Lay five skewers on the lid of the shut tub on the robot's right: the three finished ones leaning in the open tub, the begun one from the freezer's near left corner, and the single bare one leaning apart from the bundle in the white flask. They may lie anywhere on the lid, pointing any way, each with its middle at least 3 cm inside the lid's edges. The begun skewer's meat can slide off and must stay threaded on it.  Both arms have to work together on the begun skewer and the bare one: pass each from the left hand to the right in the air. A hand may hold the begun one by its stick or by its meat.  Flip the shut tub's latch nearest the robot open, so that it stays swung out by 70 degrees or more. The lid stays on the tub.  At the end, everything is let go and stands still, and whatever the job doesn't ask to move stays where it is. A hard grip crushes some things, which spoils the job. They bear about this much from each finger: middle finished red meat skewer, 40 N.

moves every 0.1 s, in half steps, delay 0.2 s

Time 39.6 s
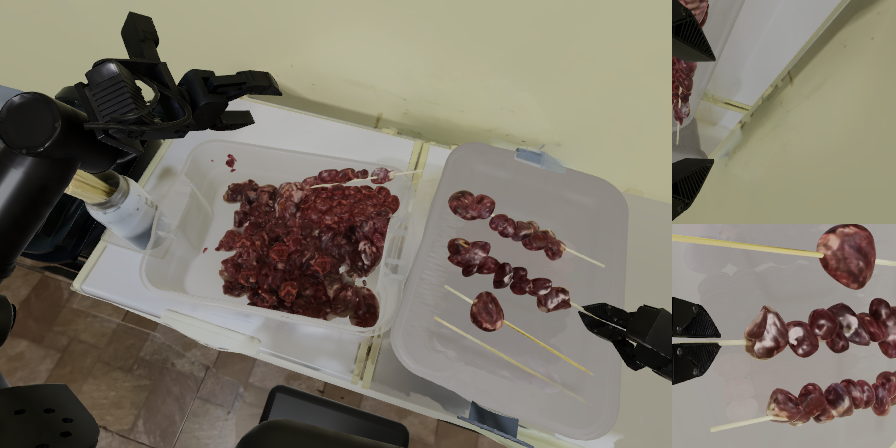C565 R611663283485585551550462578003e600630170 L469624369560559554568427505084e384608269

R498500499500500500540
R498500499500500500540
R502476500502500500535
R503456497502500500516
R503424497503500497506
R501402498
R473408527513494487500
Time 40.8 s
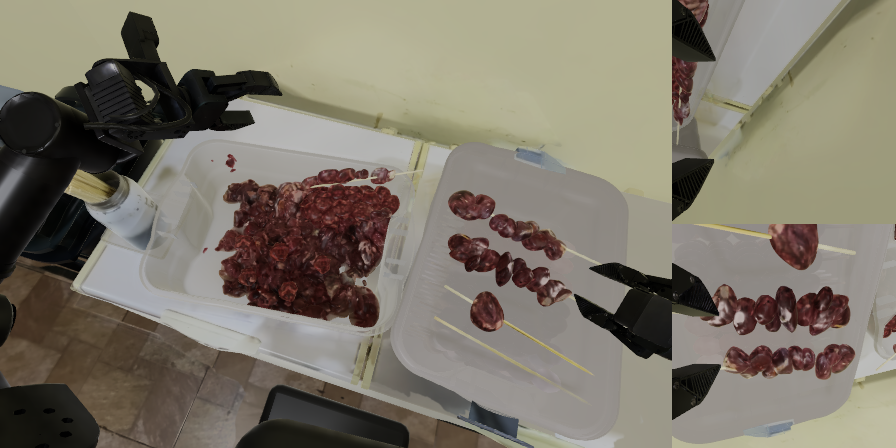C565 R602643291492579560541448574044e606625174 L469624369560559554568427505084e384608269

R388494585525482474500
R387494588525480474500
R387502590523482476500
R387512588517482477500
R389526587512482481500
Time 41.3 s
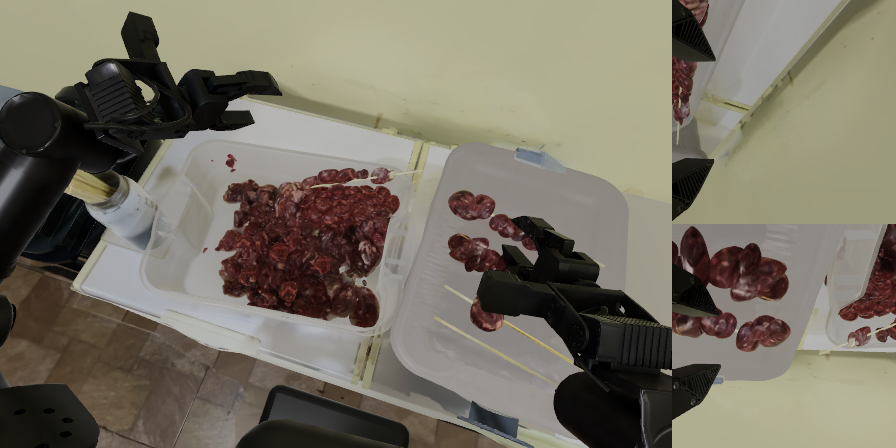C565 R573642315502562578511422562044e606628194 L469624369560559554568427505084e384608269

R395534586509484484500
R401544585503486485500
R404550582497488486500
R411556578493490489500
R415564575489490490500
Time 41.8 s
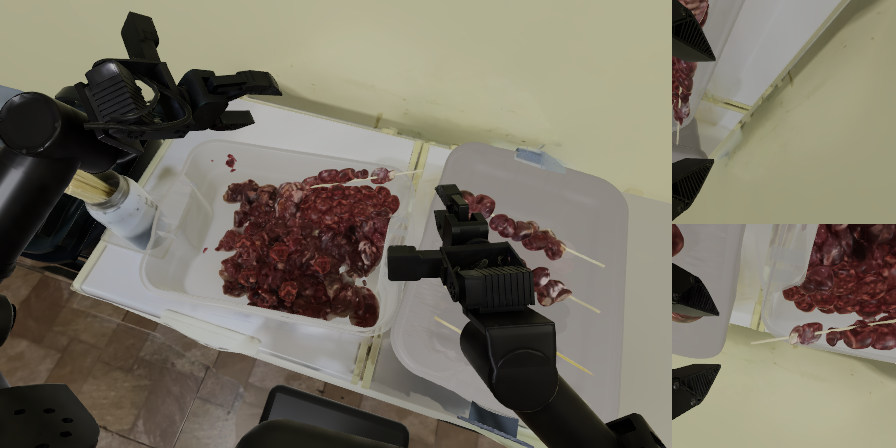C565 R547652337501557582489418556044e592638216 L469624369560559554568427505084e384608269

R429558566490492492500
R439546557492492494500
R460532542495494495500
R474520529495498497500
R490506517
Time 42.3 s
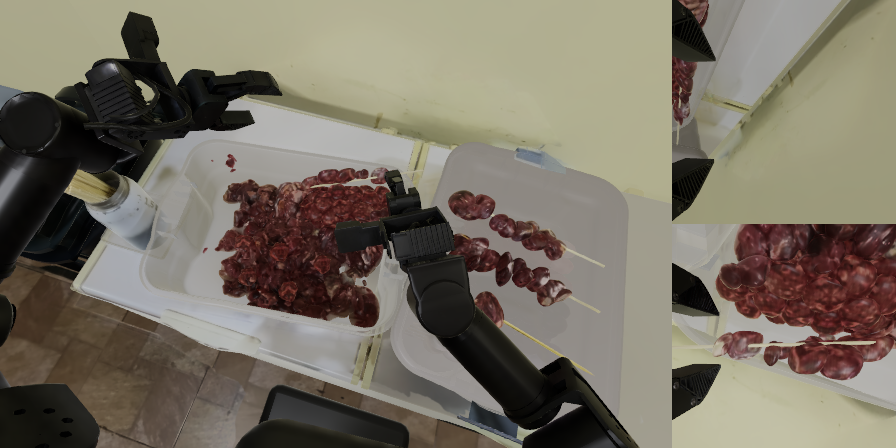C565 R528668352498564577478425562044e576639233 L469624369560559554568427505084e384608269

R496496507
R503496503
R502496501
R502496501
R502496501
R502496501
R500496502
R500496502
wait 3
R498508511
R499516521
R498528533
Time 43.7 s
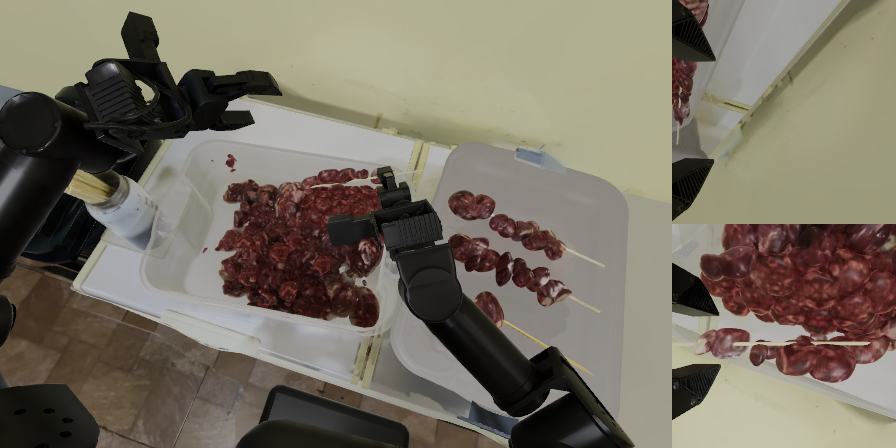C565 R526670356499565576477426563044e573638236 L469624369560559554568427505084e384608269

R499534539
R499530533e491484525
R500522527e497482521
R501514514
R499504506
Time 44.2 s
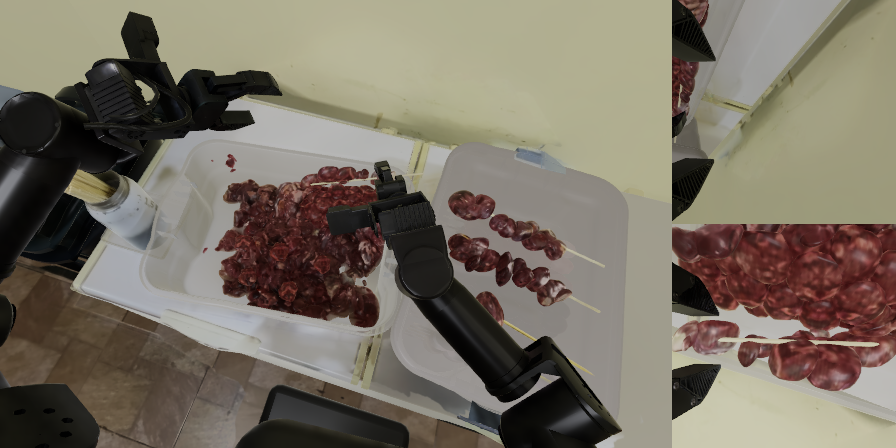C565 R525676363498565576478426563044e569636240 L469624369560559554568427505084e384608269

hold
hold
R492500500502498500460
R487500499502498500460
R490500500500500502460
